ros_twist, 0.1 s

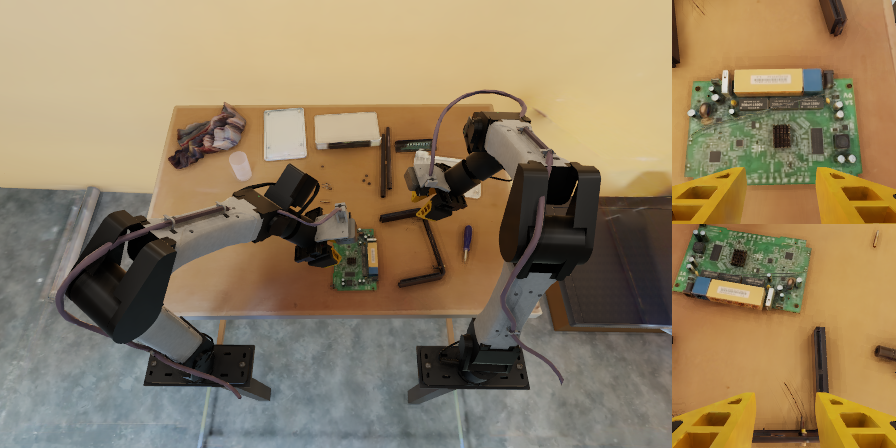R 312 -179 107, -13 64 -76, 98 21 0, 30. L 227 -1 77, -1 -63 -78, -100 0 1, 35. Camera -116 -21 846, 46 2 -89, 1 -100 -2

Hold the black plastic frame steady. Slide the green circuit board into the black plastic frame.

right_twist: {linear: {x: 0.000, y: 0.000, z: 0.000}, angular: {x: 0.00, y: 0.00, z: 0.00}}
right_gripper: {position: 0.030}
left_twist: {linear: {x: -0.007, y: -0.006, z: 0.002}, angular: {x: -0.01, y: 0.02, z: -0.02}}
left_gripper: {position: 0.034}
